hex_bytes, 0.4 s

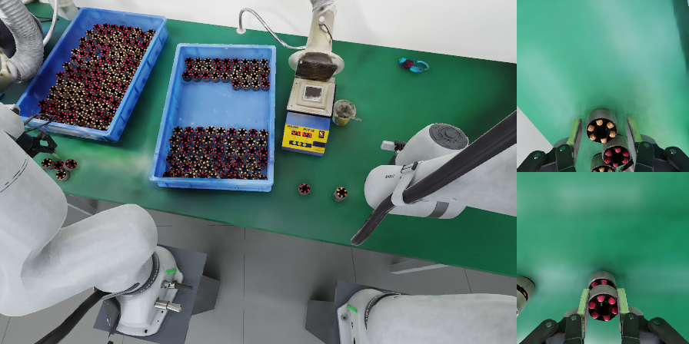R 355 790 264, 1 100 -2, 99 -1 -16, 34. L -682 813 392, 3 100 -1, 58 -1 82, 55. Camera 831, 0 91 40, 100 0 0

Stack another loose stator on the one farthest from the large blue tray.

7ED7FC7FB800800800FFD7F97FF7F380080080064B
